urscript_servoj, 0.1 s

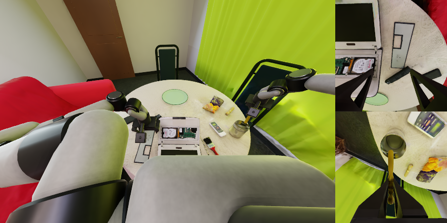R joints -58 80 -60 -95 -39 -31 -61, 458 -440 201, 13 -29 -95, 69 71 -12, 11. L joints -9 76 -13 -143 -27 -49 -86, 344 173 156, 0 -2 -100, 2 100 -2, 89. Torso joints 600. Base. Camera 61 61 602, 70 1 -71, 0 -100 -1
servoj([-1.0178, 1.3926, -1.0480, -1.6645, -0.6795, -0.5455, -1.0689]) # right
rq_move(224) # right
servoj([-0.1500, 1.3269, -0.2260, -2.4880, -0.4736, -0.8634, -1.5078]) # left
rq_move(2) # left
set_torso([0.600])
set_base([0.000, 0.000, 0.0000])

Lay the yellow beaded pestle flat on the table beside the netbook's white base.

servoj([-1.0178, 1.3925, -1.0480, -1.6629, -0.6263, -0.5434, -1.0936]) # right
rq_move(255) # right
set_base([0.000, 0.000, -0.0003])
